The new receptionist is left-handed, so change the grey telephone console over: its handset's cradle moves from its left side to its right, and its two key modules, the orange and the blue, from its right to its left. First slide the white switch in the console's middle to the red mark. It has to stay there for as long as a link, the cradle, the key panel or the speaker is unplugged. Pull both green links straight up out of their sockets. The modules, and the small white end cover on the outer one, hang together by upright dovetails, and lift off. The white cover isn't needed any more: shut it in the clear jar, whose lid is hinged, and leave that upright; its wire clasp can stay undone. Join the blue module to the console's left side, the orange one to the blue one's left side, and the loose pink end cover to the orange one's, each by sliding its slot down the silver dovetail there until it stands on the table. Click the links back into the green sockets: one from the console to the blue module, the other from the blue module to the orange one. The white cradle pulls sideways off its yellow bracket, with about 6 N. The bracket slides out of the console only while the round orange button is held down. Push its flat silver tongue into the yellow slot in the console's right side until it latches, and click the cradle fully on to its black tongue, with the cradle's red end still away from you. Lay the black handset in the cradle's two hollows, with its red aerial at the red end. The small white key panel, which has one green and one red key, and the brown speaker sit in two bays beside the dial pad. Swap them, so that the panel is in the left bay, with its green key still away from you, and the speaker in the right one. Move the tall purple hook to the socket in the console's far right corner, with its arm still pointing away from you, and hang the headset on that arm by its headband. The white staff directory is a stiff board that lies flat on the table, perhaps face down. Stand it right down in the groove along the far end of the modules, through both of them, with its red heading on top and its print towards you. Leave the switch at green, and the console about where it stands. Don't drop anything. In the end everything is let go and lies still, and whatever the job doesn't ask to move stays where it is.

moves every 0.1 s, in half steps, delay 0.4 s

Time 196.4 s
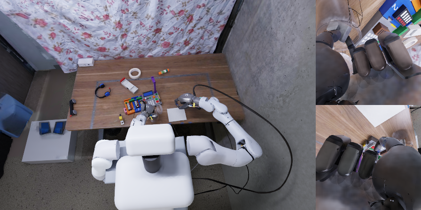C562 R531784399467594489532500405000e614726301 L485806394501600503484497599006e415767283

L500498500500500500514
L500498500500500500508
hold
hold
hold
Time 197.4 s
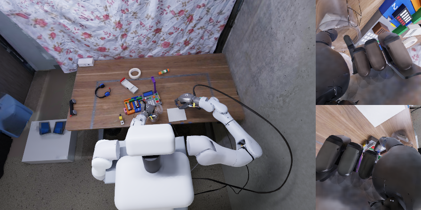C562 R531784399467594489532500405000e614727302 L485805394501600503484497599014e415767283

R434510511 L479470511502498499500
R426510509e475544535 L470472515
R430506508 L454482522502492500510
R434504509 L434490528502490500510
R438506510 L425494530502490500505
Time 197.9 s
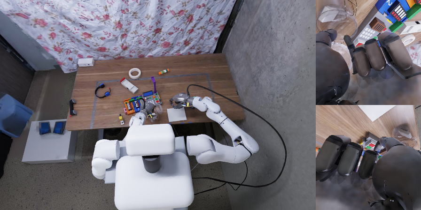C562 R520787402468594489531500405000e612730308 L484798394501600501484499599015e415767285

R460502505 L423496529502488500509
R484498500 L423496529502488500508
L423498529502490500500
L446498520501494502500
L446500520501492502509
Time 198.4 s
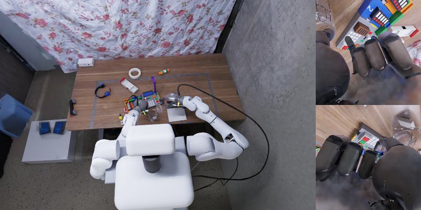C562 R506790404468594489532500405000e606739315 L471795399501600502478499597026e410766286

L439502523500492500509
L424504527500490500500
L446500520501492502500
L446500520501492502508
L439502523500492500508
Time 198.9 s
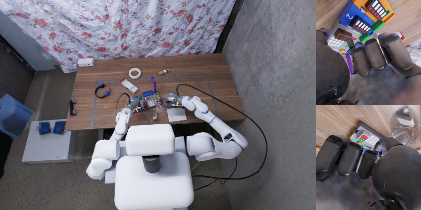C562 R504790404467594489532500405000e605740316 L456796404501600502471499596037e404764285

L423502529501490502500
L446500520501494502500
L448500521502494500509
L439500525502492500509
L423502529501488502500
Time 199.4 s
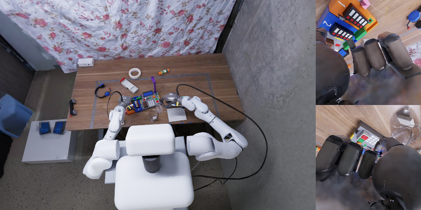C562 R505790404467594489532500405000e605740316 L442797409501600501464500593045e400762286

L448498521502492500500
L450498521502494500508
L439500525500492500508
L423500529500490502500
L448496521502494500500e481488510
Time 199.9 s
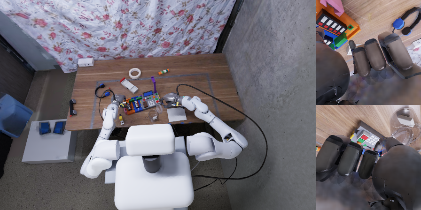C562 R505790404467594489532500405000e605740316 L427799414501600501458499591054e397760287

L448498521502494500509
L437502524501492502509
L425500530501490502500
L450496521502492500500
L450496521502492500507
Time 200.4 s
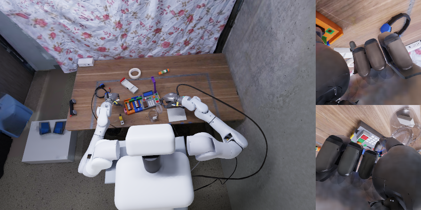C562 R505790404467594489532500405000e605740316 L415800418501600500453500588063e394758289

L441498525500492500507
L425498530502490500500
L447494523502494500500
L448496519502494500500
L441496523502492500500
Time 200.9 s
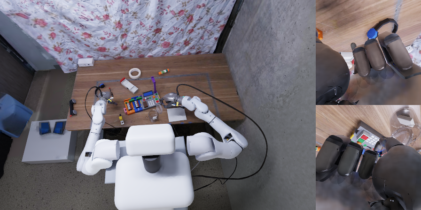C562 R505790404467594489532500405000e605740316 L401801423501600500447500585073e391757292

L434496526502490500500
L450494521502494500500
L459494517500496500500
L465494516500496500500
L470494515502496500500
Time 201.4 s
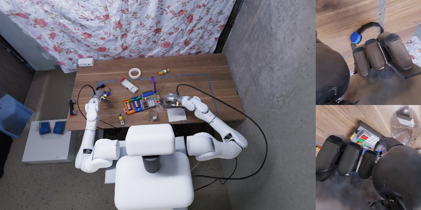C562 R505790404467594489532500405000e605740316 L386802428500600500442500581075e389755297

L476494513
L479494509502496500500
L481492510
L484494508e490490508
L484494508e488490507
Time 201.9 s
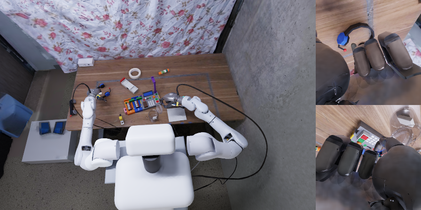C562 R505790404467594489532500405000e605740316 L378803431501600500439501579075e387754301

L484496508500498502500
L490496506
L497496505
L499496504
L499496504
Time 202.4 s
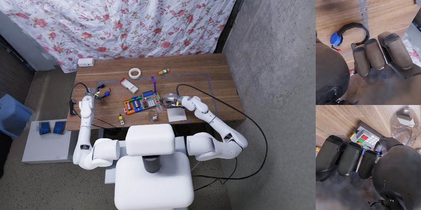C562 R505790404467594489532500405000e605740316 L373802433500600500437500578075e386753302

L500496502
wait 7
R480488489
R461478481
R447476473
R443480472
R441492470
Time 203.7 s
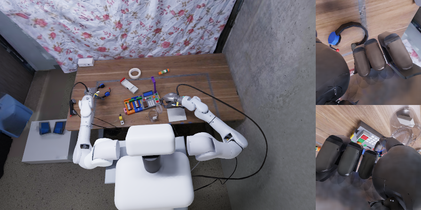C562 R504790404468594489532500405000e605740316 L373802433500600500437500577075e386752303

R439502469
R444516468
R448524469
R466518480
R475520484
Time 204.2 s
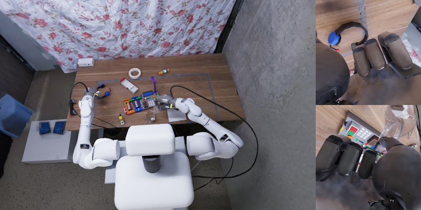C562 R493786399468594490531500405000e601745317 L373802433500600500437500577075e386752303

R481524492
R482528490
R486522490
R489518493
R493518496
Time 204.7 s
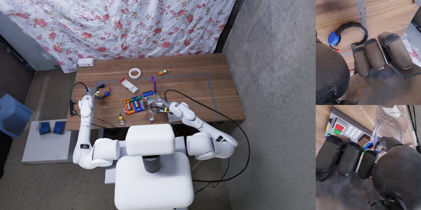C562 R484791394468594490532500405000e596750317 L373802433500600500437500577075e386752303

R495518497
R497518497
R495518495
R495516495
R497510495
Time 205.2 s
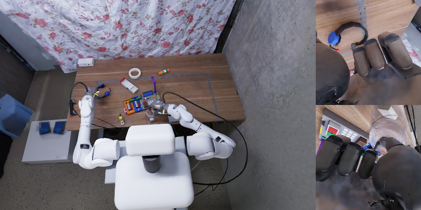C562 R481796392467594489532500405000e594752316 L373802433500600500437500577075e386752303

R499506498
hold
hold
R500506498
R500512498
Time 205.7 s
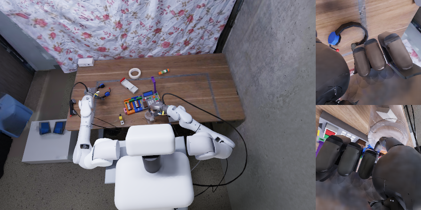C562 R480798392467594489532500405000e593753316 L373802433500600500437500577075e386752303

R500516498
R500518498
R500518498
R500500500500500500500
R500500500
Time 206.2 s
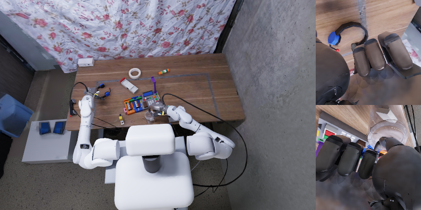C562 R480799392467594489532500405000e593753315 L373802433500600500437500577075e386752303

hold
hold
hold
R500478500
R498456501
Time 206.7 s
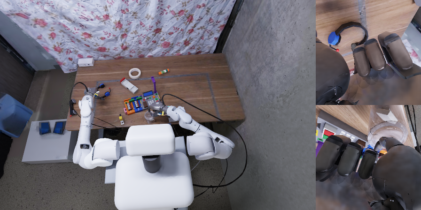C562 R479800392467594490532501405000e593753315 L373802433500600500437500577075e386752303

R483458504508490500514
R472474506513480499506
R461494501515472497500
R452504503517466496500
R448510502517464496509
R448508504517464496509
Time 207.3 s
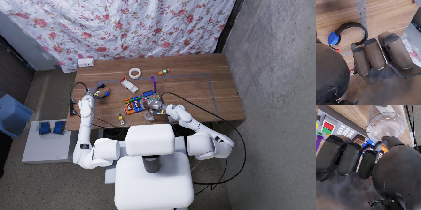C562 R477794392468594490536503407005e592753318 L373802433500600500437500577075e386752303

R448508504518466494508
R448506504520466494506
R446506502517464496507
R448508502517464496505
R447506506518464494507
